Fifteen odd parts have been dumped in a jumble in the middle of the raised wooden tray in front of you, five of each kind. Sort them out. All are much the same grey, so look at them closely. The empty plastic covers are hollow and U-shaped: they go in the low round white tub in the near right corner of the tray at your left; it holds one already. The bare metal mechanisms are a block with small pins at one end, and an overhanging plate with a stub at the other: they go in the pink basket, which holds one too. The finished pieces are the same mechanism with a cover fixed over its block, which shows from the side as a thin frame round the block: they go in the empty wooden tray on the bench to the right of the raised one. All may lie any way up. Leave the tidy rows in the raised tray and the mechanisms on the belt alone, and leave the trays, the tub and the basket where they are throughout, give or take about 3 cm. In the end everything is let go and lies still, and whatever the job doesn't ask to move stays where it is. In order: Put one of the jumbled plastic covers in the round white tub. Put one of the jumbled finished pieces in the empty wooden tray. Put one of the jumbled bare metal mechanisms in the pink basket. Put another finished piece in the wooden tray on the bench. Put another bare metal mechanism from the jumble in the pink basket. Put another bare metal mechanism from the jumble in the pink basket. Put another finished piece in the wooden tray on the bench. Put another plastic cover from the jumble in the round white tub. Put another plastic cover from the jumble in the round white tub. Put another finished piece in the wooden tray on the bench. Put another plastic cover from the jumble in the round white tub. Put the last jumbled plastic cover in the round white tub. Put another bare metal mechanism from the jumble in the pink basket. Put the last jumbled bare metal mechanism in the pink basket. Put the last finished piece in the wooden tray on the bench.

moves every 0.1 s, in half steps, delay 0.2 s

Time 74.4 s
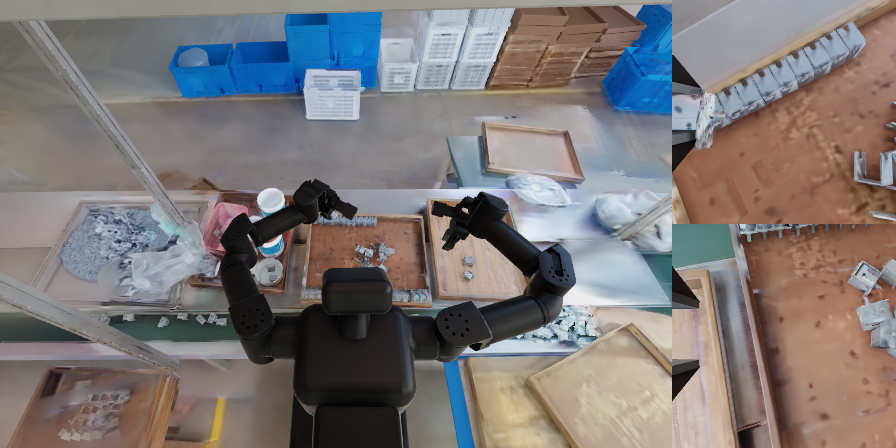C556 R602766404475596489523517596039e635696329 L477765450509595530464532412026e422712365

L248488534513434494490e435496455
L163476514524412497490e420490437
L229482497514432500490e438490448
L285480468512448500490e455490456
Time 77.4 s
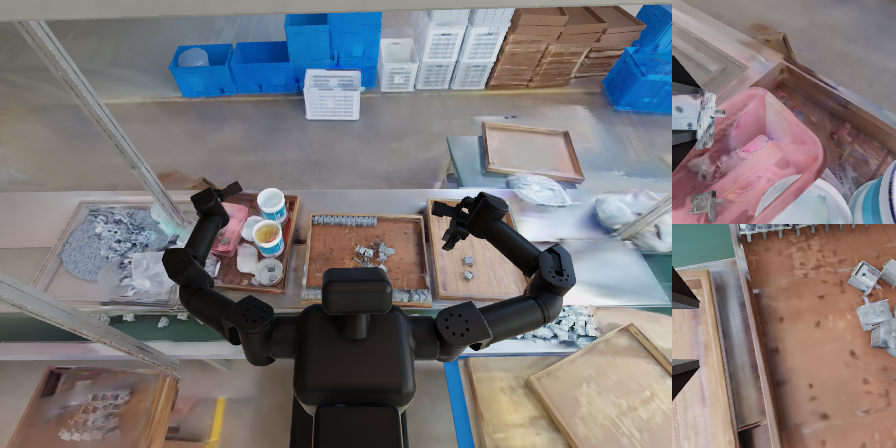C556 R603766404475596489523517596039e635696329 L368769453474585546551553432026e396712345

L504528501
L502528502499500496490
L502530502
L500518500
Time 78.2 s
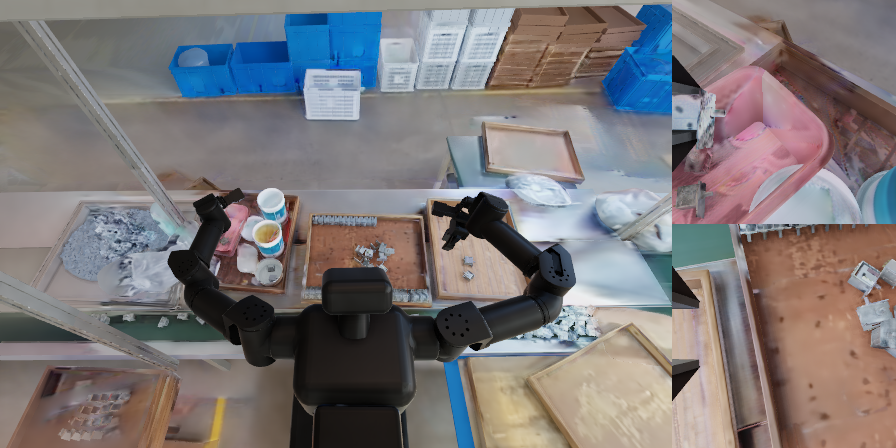C556 R603766404475596489523517596039e635696329 L368780453475585546552552432026e399716346

L500528502
L502528502499500496490
L504528501
L502520500
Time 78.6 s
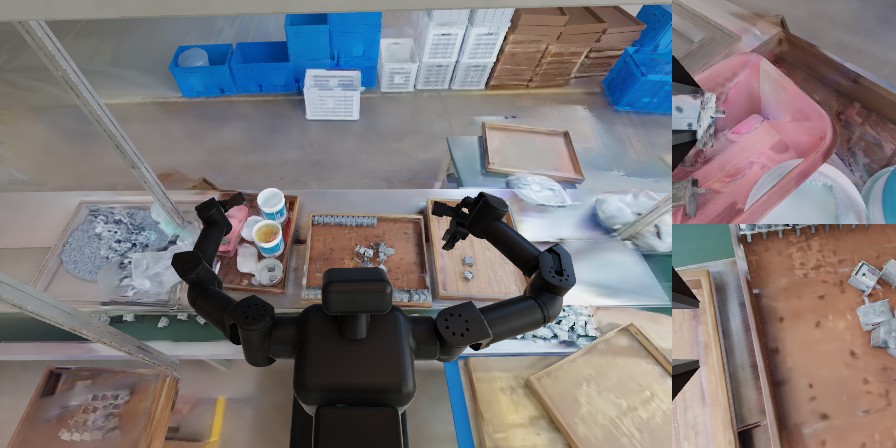C556 R603766404475596489523517596039e635696329 L368786453477585546552551432026e400718347

L502520500
L502524502
L502530502
L502530502499500496490
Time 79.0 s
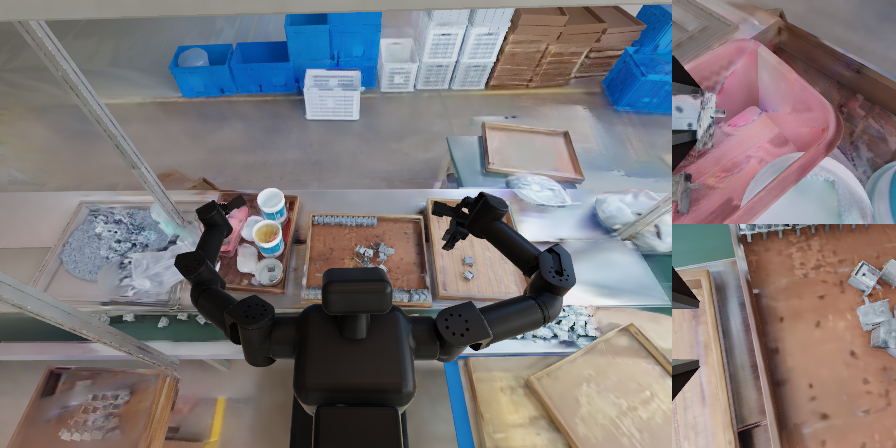C556 R603766404475596489523517596039e635696329 L368791453477586546553551432026e402720348

L502528500
L500528500
L502530502
L502520502
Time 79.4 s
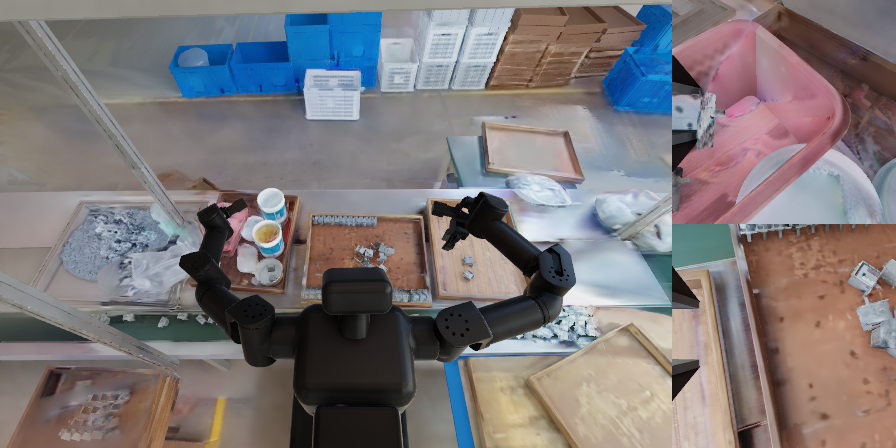C556 R603766404475596489523517596039e635696329 L368797453478586546553550432026e405722350

L502520500
L502524502502500498490
L504530499
L502526500
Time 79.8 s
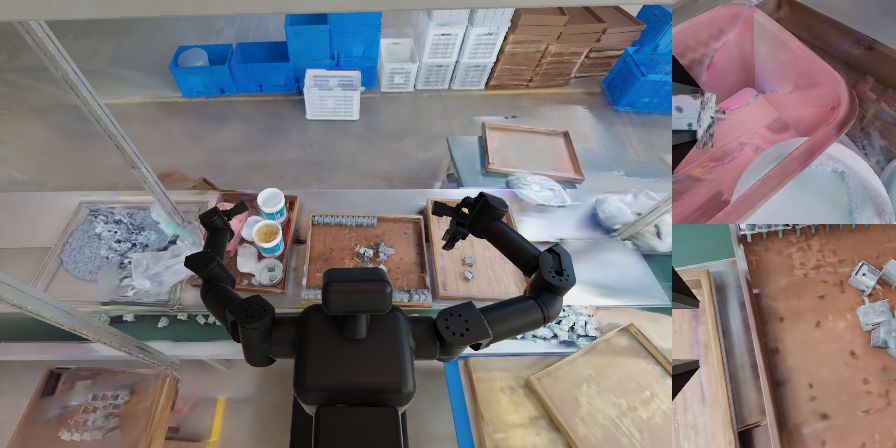C556 R603766404475596489523517596039e635696329 L368801453479586547554550432026e409724352

L502522500
L500520502
L501510504500500500514e543498530
L500502502500500500510
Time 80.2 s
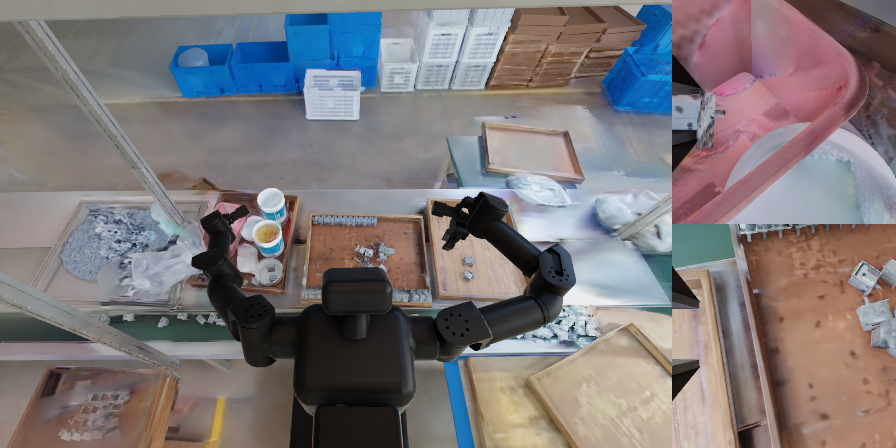C556 R603766404475596489523517596039e635696329 L368807452479586547554550432026e414725355

L499496504500500498507
L501496504
L504480501
L507470493
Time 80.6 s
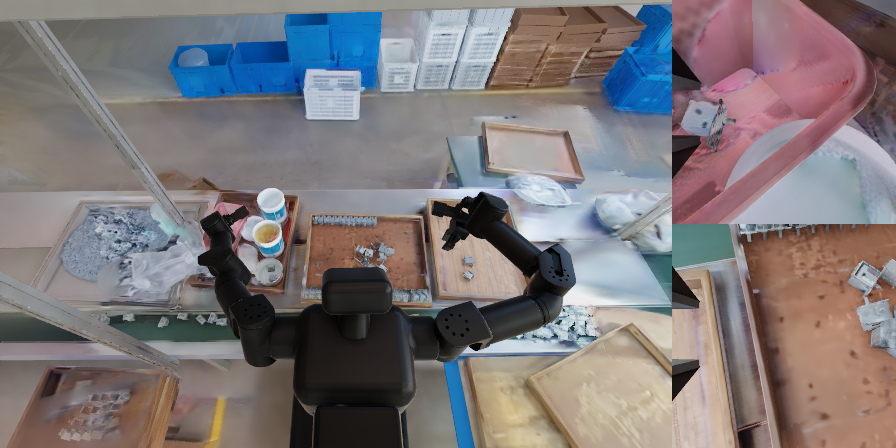C556 R603766404475596489523517596039e635696329 L368807452479586546554550432035e415725356

L512454484
L513450490
L506448499
L503428506494516503500
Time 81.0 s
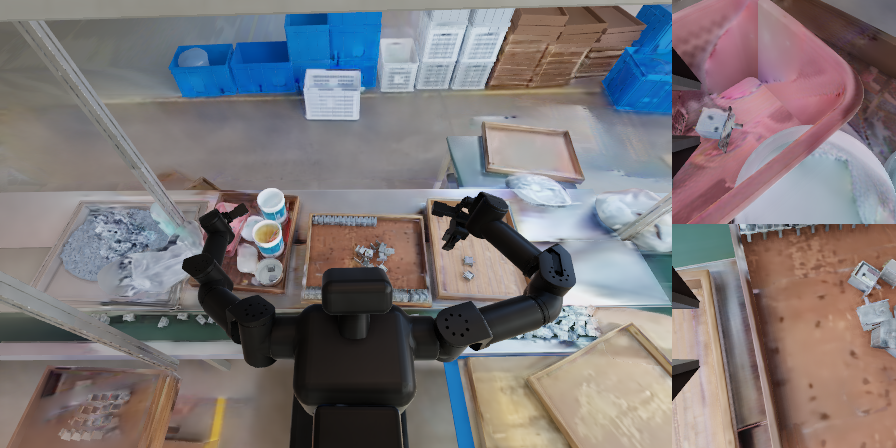C556 R603766404475596489523517596039e635696329 L369799450479586546554549432035e404723348

L501402510488530504500
L494388513489534506500
L492390511489534506500
L492392511487532506500
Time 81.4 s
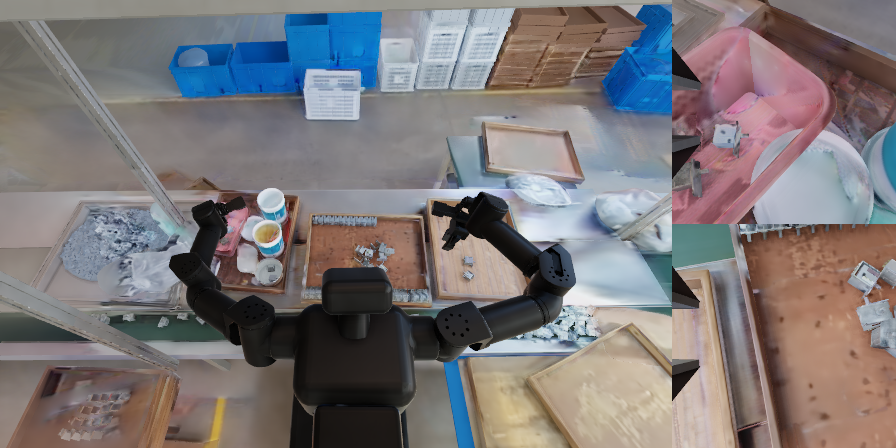C556 R603766404475596489523517596039e635696329 L370782450486590542540544419035e399715347

L489390510487532508500
L494390513489534506500
L494390511489532506500
L493430509494516503500
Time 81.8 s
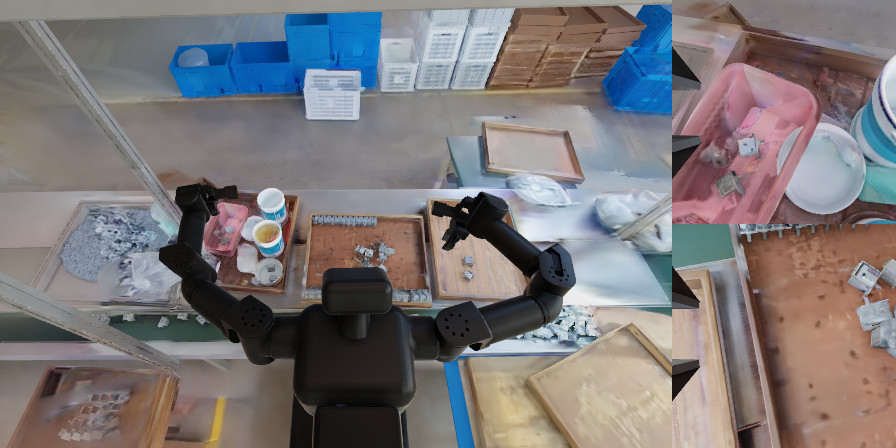C556 R603766404475596489523517596039e635696329 L369761452492594534515535408035e400705351

L497472507e521480521
hold
hold
hold
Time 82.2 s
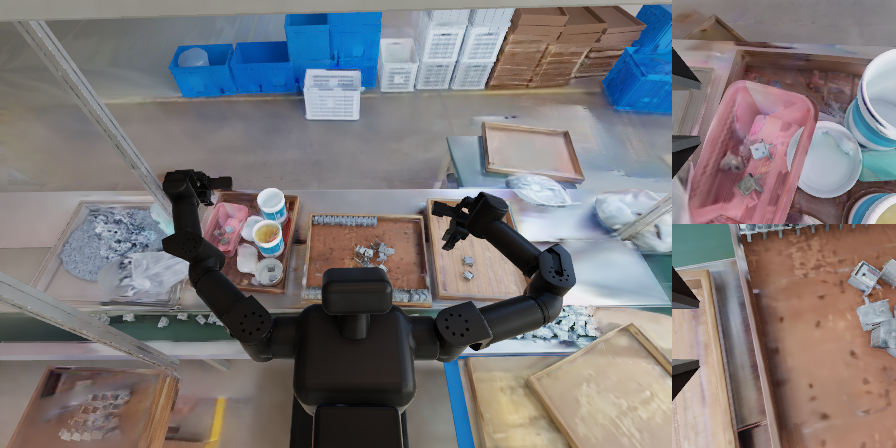C556 R603766404475596489523517596039e635696329 L369753453493594533508533406035e405699357

hold
hold
hold
hold
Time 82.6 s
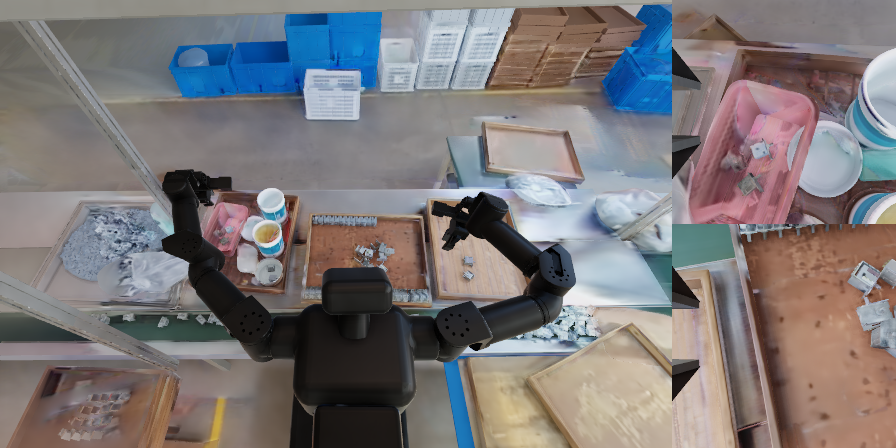C556 R603766404475596489523517596039e635696329 L369753453493594532508533406035e406699358

L511500506500502500500e505500503
L541504518498508500500e509504509
L586512534496518503500e516508512
L632520544496526503500e518514514
L676532541494532501500e524522515
L713542532492540499500e533524519
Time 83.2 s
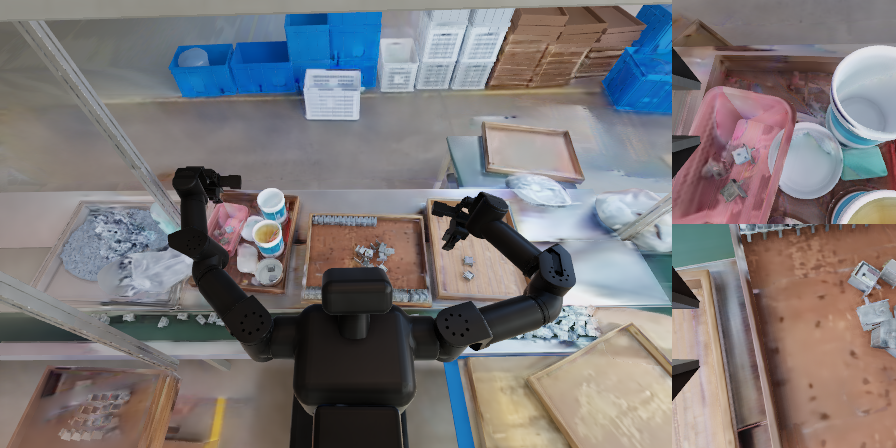C556 R603766404475596489523517596039e635696329 L385754459495595532498532405035e409701360

L745548515490546499500e542526524
L763554488488548500500e546530524
L779558456487550496500e548532521
L779558419487552496500e547534517
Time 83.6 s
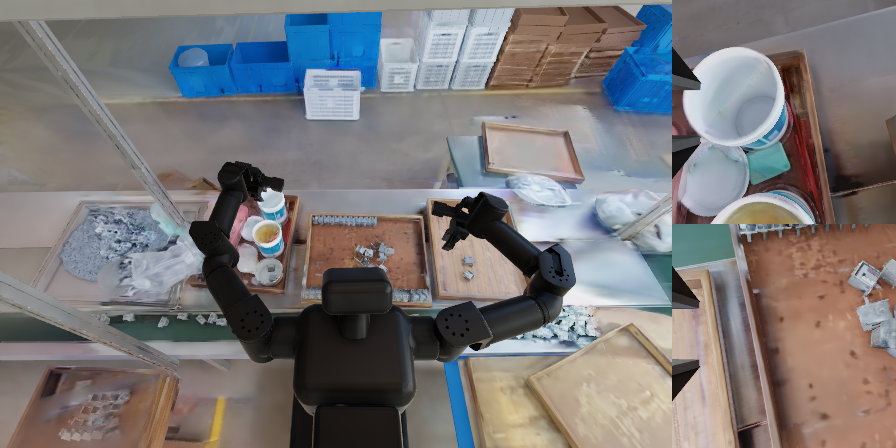C556 R603766404475596489523517596039e635696329 L433763462505597525469525408035e417705364

L770554384485554496500e549534515
L756548356483552494500e552534513
L727540336483550494500e550532511
L695530324485548494500e546530508
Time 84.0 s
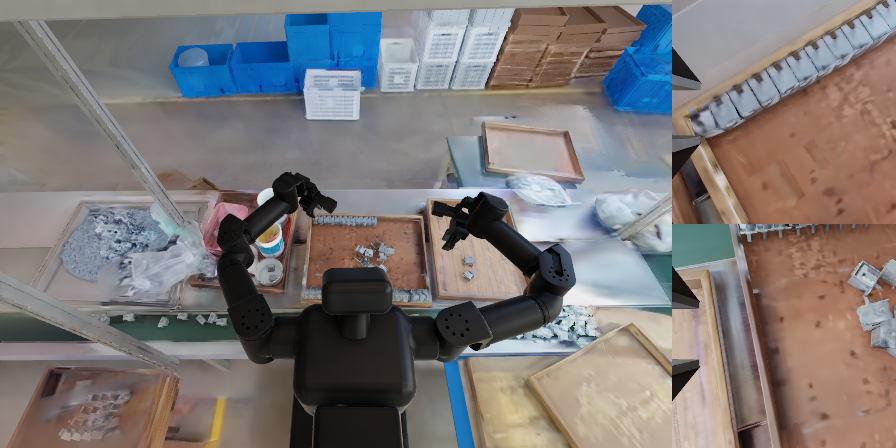C556 R603766404475596489523517596039e635696329 L489773441515598511439518423035e427712368

L659520326485542494500e541528504
L622512339485536494500e537524503
L589508362489530495500e528520500
L562504394492522497500e522516499
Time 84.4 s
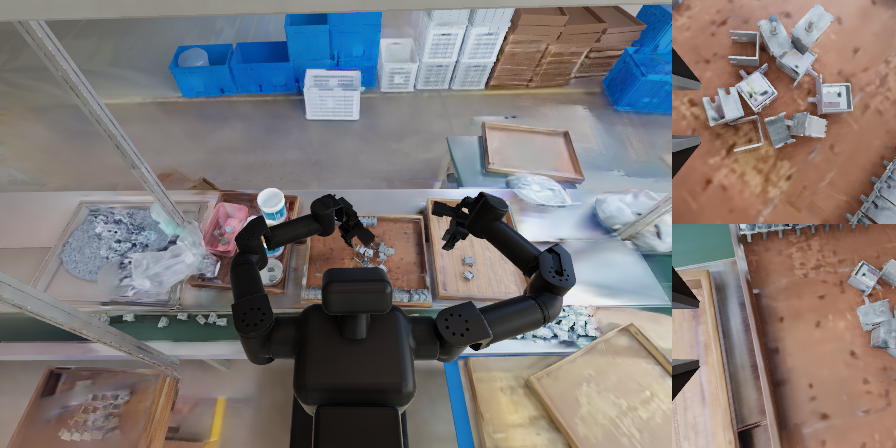C556 R603766404475596489523517596039e635696329 L523777407520598495419514443035e435717369

L533502437496512499500e514510500
L513502476e504504499
L501502494
hold
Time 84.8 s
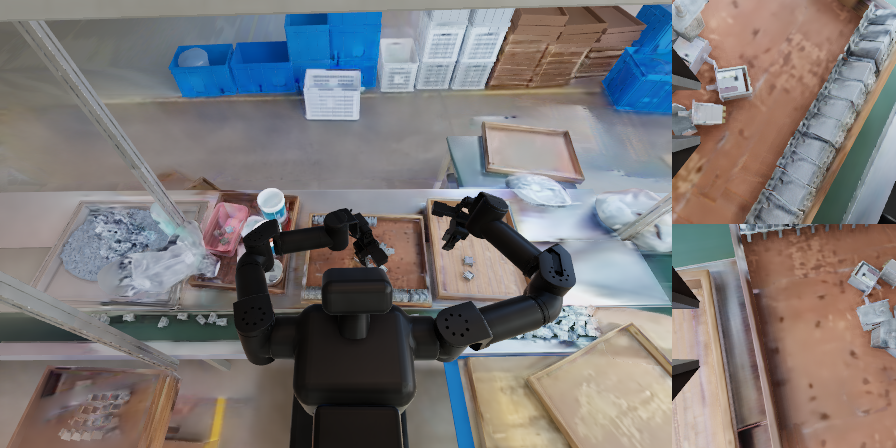C556 R603766404475596489523517596039e635696329 L531778392521597490414513451035e439719369

hold
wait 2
L502514502
L506524501
L506530497
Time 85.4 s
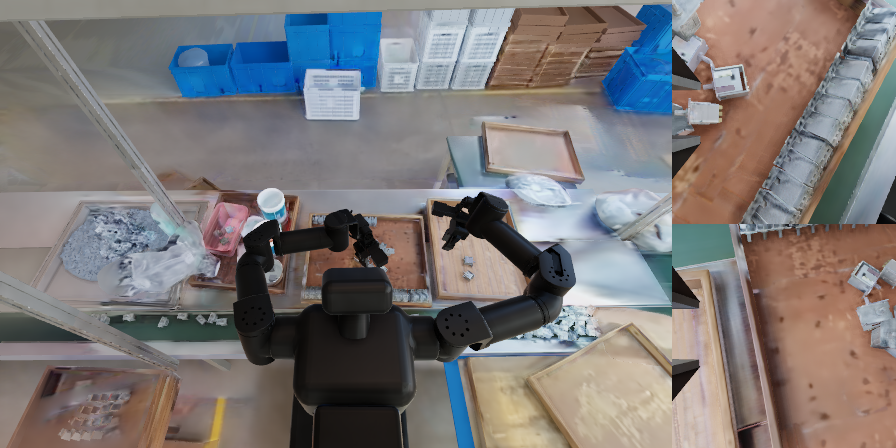C556 R603766404475596489523517596039e635696329 L531778392521597490414514451035e439720369

L508530497
L506526497498502500500
L506526497
L506528497
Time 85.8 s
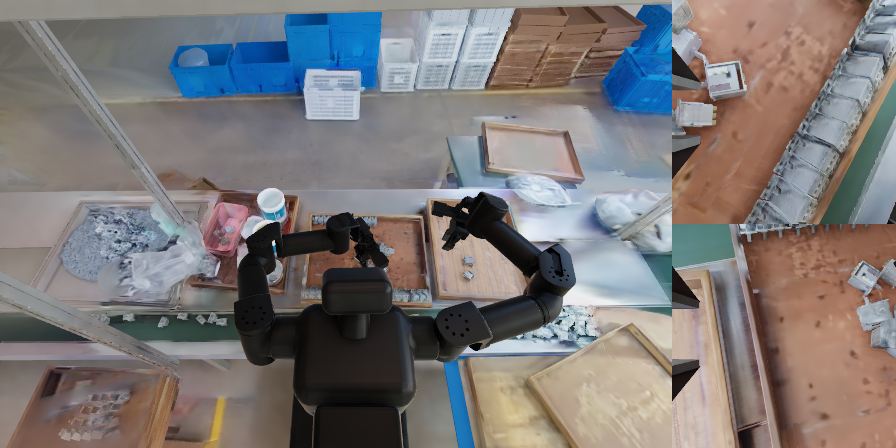C556 R603766404475596489523517596039e635696329 L533784392521597489413513452035e441722369

L505518495
L505518495
L506524499
L504518497
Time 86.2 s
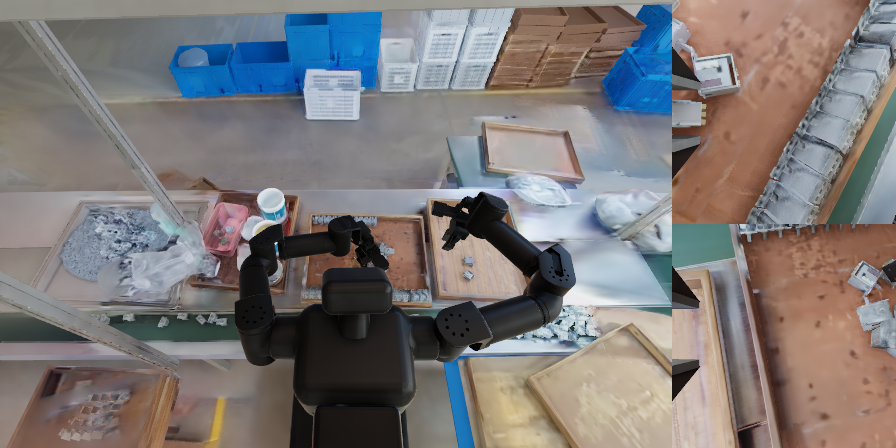C556 R603766404475596489523517596039e635696329 L534788392521597489413513452035e442724368

L502506498500500500474
L502502500502500500474
L502502498500500500483
L502502498500500500489
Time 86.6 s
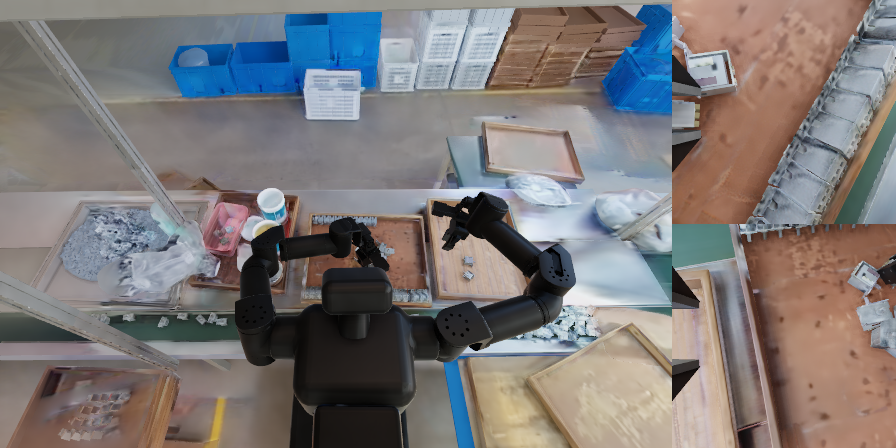C556 R603766404475596489523517596039e635696329 L534791392521597490413514452022e443724368

L500502498500500500489
L500502498500500500489
L500492498
L500482500
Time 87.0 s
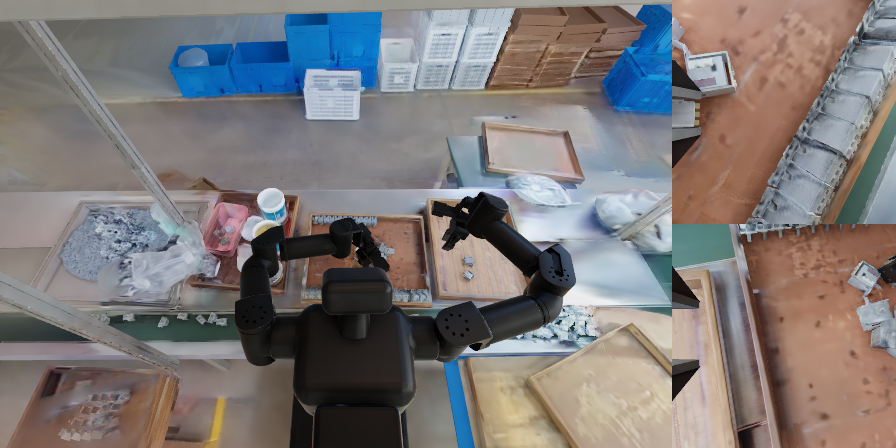C556 R603766404475596489523517596039e635696329 L534791391521597490413514452022e443724368

L500470502
L501462506
L489442508502494500490
L477422511504486499490
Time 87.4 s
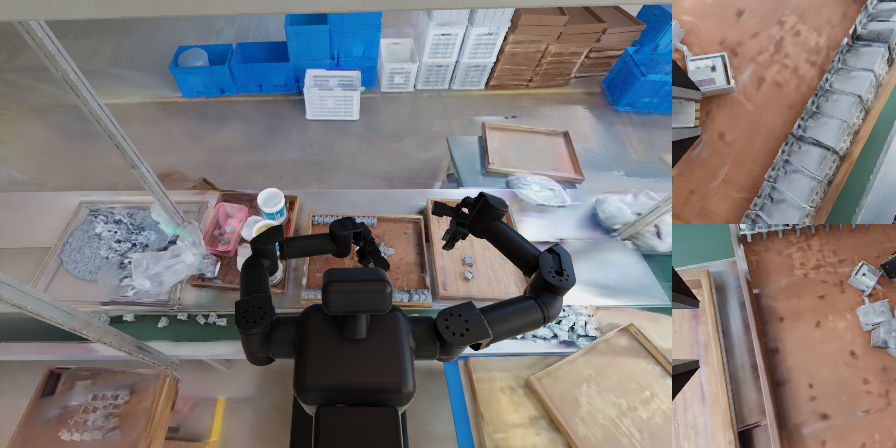C556 R603766404475596489523517596039e635696329 L534787391520597489413513452022e441723368

L466412517506478497490
L456414516508472499490
L452416517508472499490
L454416517508474499490
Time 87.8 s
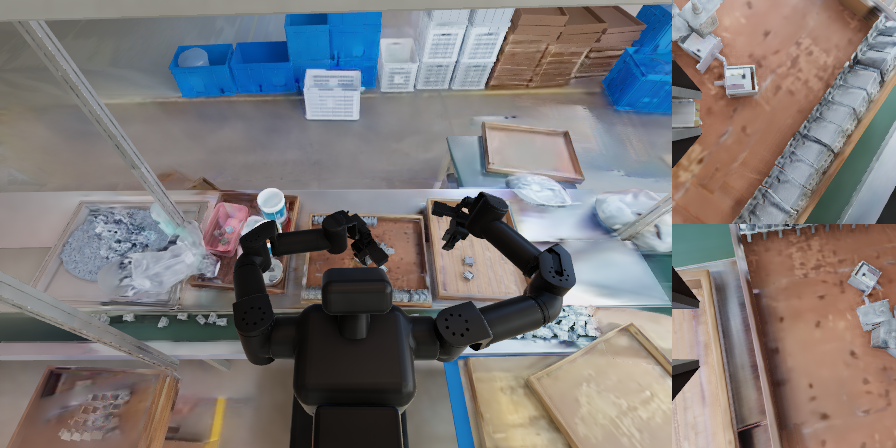C556 R603766404475596489523517596039e635696329 L526772393521598495422514439021e435718369

L473448512506484499490
L495478505
L500494500
L500496502
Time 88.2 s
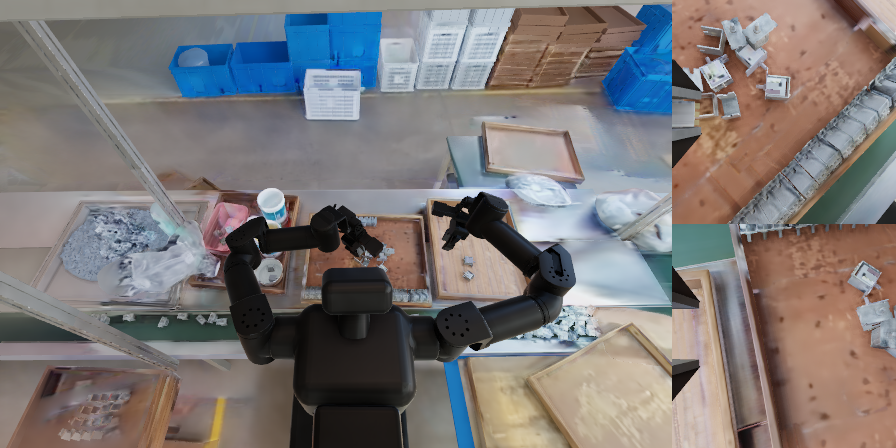C556 R603766404475596489523517596039e635696329 L520762395522598501430516431021e429714368

L501496504
L501496504
L500496502
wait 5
L482500527500488498490e489500495
L427504597503458495490e462498485
L338510677507420493490e427496468
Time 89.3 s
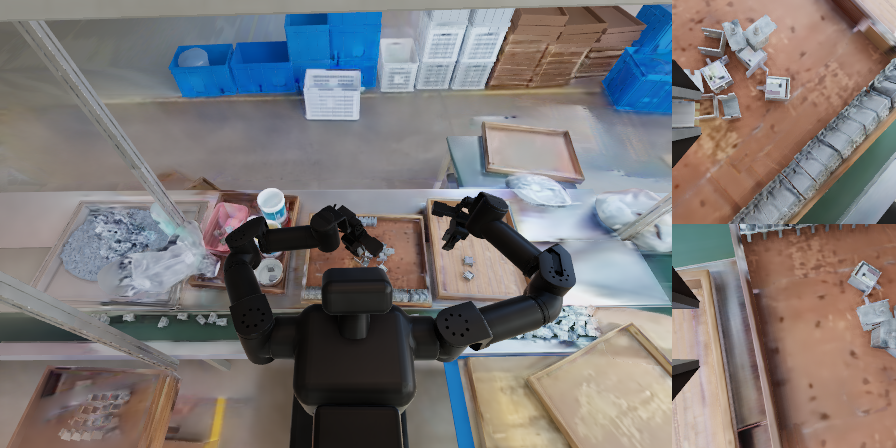C556 R603766404475596489523517596039e635696329 L519761397522597502432517429021e426713367

L229512721511390494490e400494448
L309508635506430497490e436496465
L251504613510422501490e433492453
L115494616519386503490e409484428
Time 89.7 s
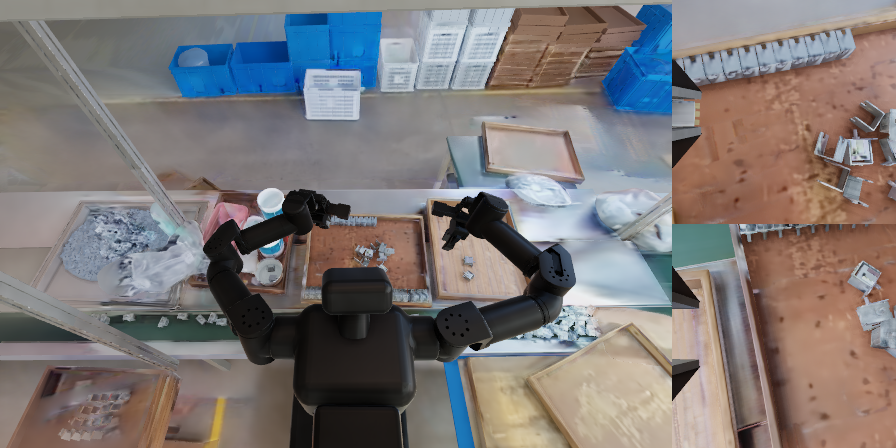C556 R603766404475596489523517596039e635696329 L479762433518596522484525405021e412712359

L195494570511416505490e431486443
L212484509511426506490e444486445
L142474473516408512490e437480430
L228478464510432511490e454482446
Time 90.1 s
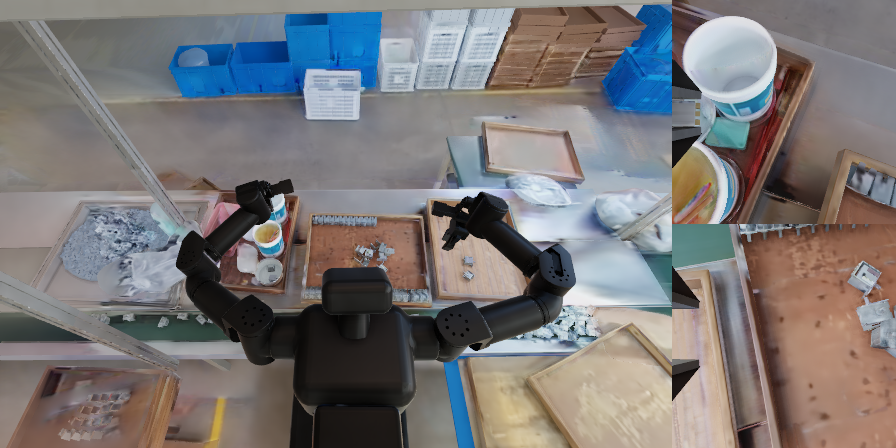C556 R603766404475596489523517596039e635696329 L418760448497592538540536416021e398709348

L325482450505456507490e473488464
L360488453505462505490e480492471
L402490464503474504490e485494478
L491504493
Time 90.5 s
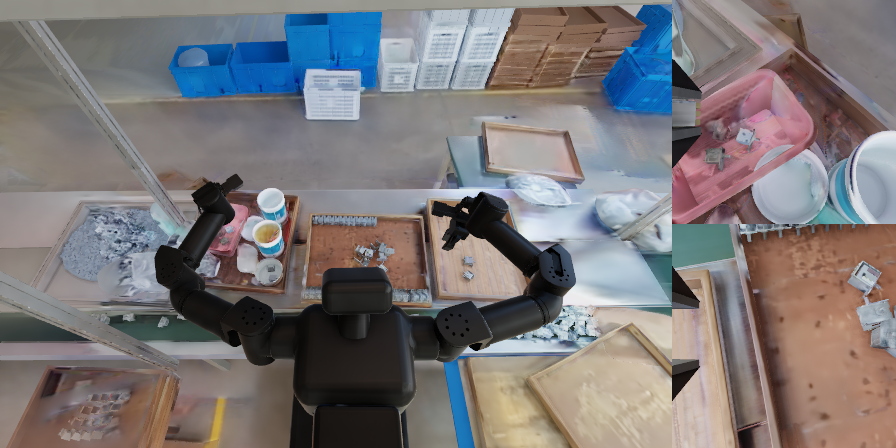C556 R603766404475596489523517596039e635696329 L366754438472588538570546445021e391706340

L504506499
L504504499
L502504500
L502504500
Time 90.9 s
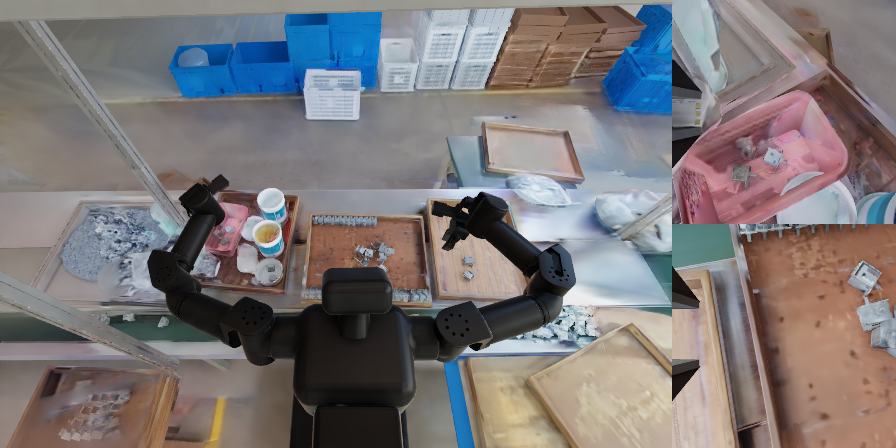C556 R603766404475596489523517596039e635696329 L364754438471588537570546445021e390706338

L502504500
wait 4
L500512500
L500524498498498500490
L499530496498496502490
L498530498498494502490
